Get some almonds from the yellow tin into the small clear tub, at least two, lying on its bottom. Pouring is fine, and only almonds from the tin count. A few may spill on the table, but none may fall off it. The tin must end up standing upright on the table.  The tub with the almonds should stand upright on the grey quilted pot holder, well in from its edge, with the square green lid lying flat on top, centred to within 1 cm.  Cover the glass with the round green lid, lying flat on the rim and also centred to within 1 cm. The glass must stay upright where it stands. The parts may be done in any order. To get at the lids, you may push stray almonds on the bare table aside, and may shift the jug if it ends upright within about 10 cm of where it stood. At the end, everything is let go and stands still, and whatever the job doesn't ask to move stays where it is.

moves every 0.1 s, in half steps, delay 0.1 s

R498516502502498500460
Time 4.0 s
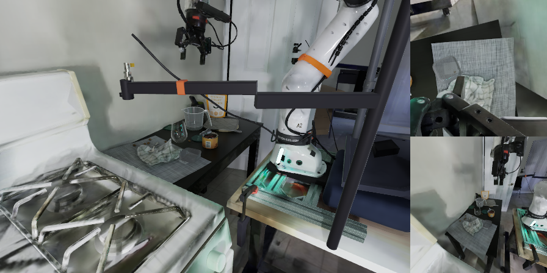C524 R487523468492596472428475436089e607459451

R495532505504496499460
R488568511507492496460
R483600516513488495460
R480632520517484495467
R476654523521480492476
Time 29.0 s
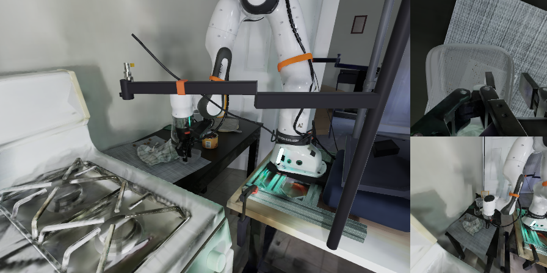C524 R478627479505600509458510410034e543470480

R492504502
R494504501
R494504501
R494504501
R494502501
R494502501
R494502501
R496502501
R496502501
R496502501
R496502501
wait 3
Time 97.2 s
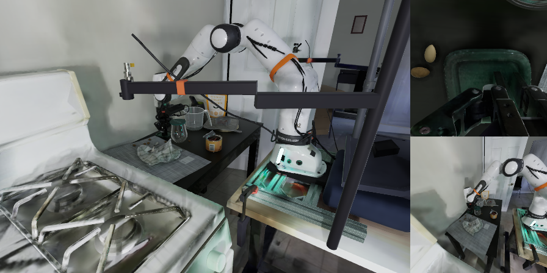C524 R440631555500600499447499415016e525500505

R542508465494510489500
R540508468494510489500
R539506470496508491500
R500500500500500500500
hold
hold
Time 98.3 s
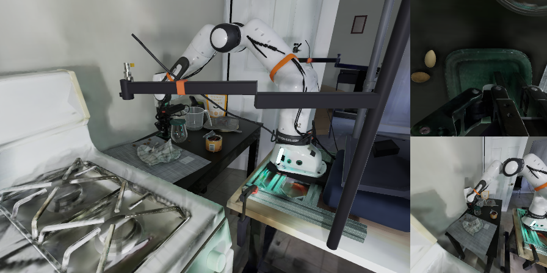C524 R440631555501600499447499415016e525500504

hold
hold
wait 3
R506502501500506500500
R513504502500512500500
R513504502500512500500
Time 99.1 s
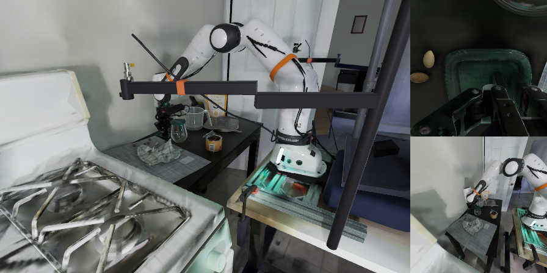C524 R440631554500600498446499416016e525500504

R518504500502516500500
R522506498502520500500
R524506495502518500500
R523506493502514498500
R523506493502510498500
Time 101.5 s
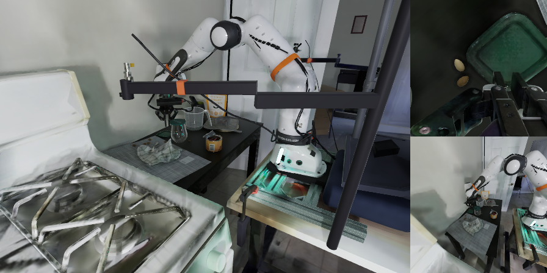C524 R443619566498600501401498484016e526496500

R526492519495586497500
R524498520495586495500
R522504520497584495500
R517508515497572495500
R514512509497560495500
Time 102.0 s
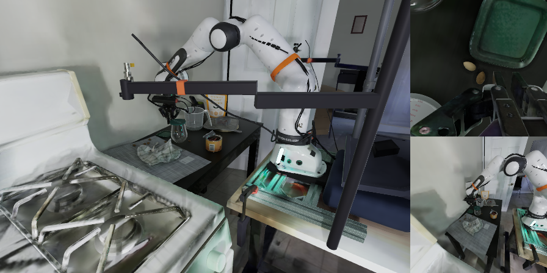C524 R446619571498600501406497534016e525496500

R511518502495540495500
R510524500495524495500
R510528498497514495500
R510530498497510495500
R505522497497508496500
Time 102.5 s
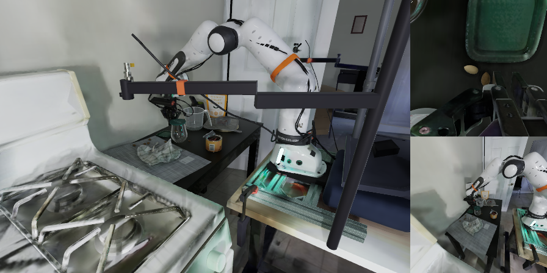C524 R447623572499600501412499547016e523499500

R504514499497508496500
R504506499498506498500
R504500499498506498500
R504500499498506498500
R504500499498506498500
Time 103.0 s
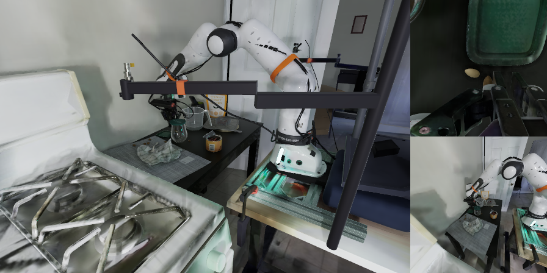C524 R447625572499600501412499547016e523500500

R506500499498506498500
R506500499498506498500
R506502499498506498500
R506502499498506498500
R506502499498506498500
R506502499498506498500
R506502499498506498500
R506500499498506498500
R506500499
R505500497
R504500497
R504500497
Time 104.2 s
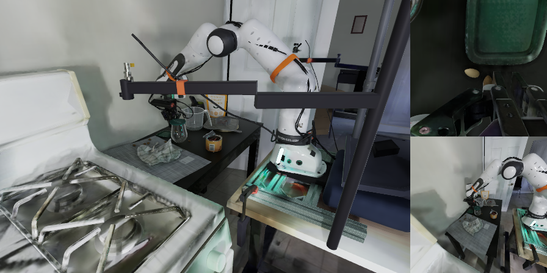C524 R448625572499600500413499549016e523500500

R504498497
R504498497
R504498497
R504498497
R504498497
R504498497
R504498497
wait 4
R499498496500500500540
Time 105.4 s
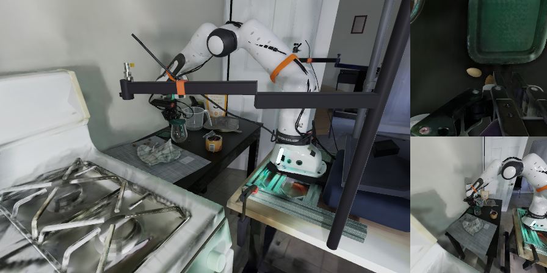C524 R448625572500600500413500549016e523500500

R500498498500500500540
R500498500500500500540
R500498500500500500540
R502498500500500500540
R502498500500500500540
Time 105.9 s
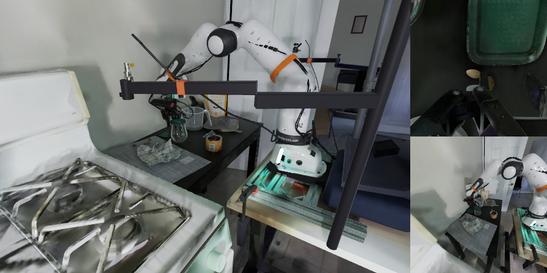C524 R448625572499600500413500550053e523500500

R502498500500500500535
R502498500500500500526
R502498498500500500517
R502498498500498500509
hold
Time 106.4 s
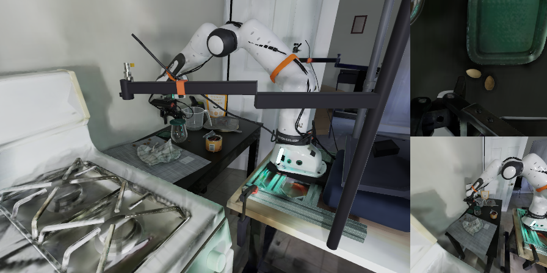C524 R448625572499600499413500550088e523500501

hold
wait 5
R502508502
R503520504
R503530504500500500500
R503538505
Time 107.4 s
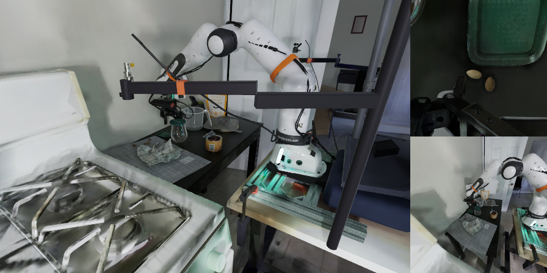C524 R448625571500600499413500550088e523500501

R501538506
R498536509
R494534511
R490530512
R489528514
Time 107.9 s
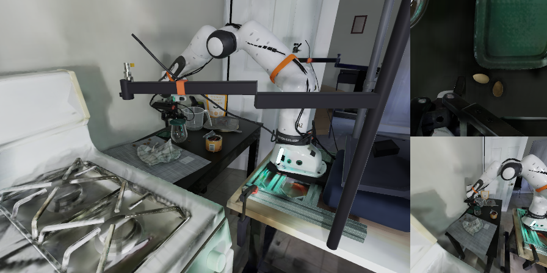C524 R450629571501600498413502550088e522502502

R487528515
R487528515
R484528513
R484526513
R484522513
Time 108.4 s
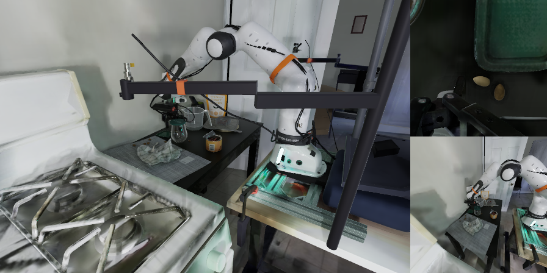C524 R450632571501600498413502550088e522503502

R486518513
R487516515
R486516513
R488516513
R488516513
R488516513
R488516513
R488516513
R488516513
R490516510
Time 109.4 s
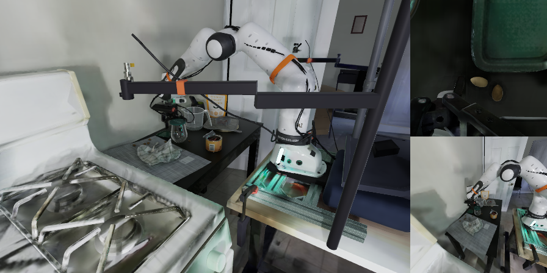C524 R449632572501600499413501550088e522504502

R491512506
R495506503
R496500501
R498496500
R498496500
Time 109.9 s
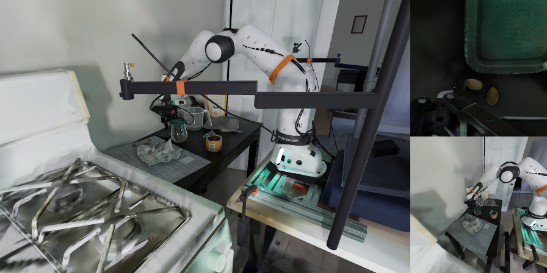C524 R448634573500600500413500549088e521506503

R498496498
hold
hold
hold
hold
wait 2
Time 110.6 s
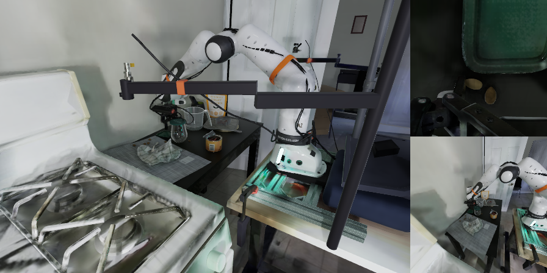C524 R448634573499600500413500549088e521506503

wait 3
R501500494
R497504486
R494508481
R491512475
R491514473
R491516475
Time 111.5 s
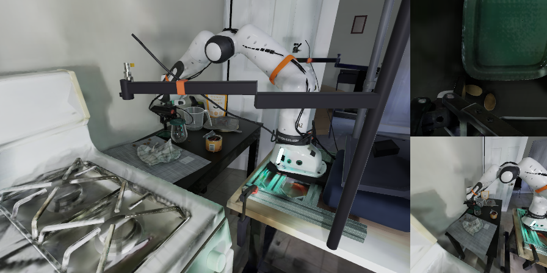C524 R447635571499600499413500549088e521506502

R491518475
R493522473
R492520471
R492518469
R493518473502506498500
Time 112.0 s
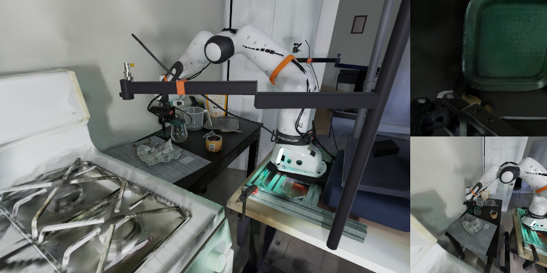C524 R445635568499600499412500547088e520506501

R494516471502506498500
R494516471502506498500
R497520474502506498500
R500520480502506498500
R503522483502506498500
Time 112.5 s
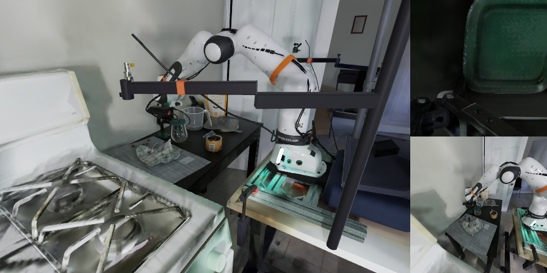C524 R443635566499600499412500547088e519506500

R505526485502506498500
R505524485502506498500
R500500500500500500500
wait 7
R500500500500500500490
R500500500500500500490
R502500500500500500491
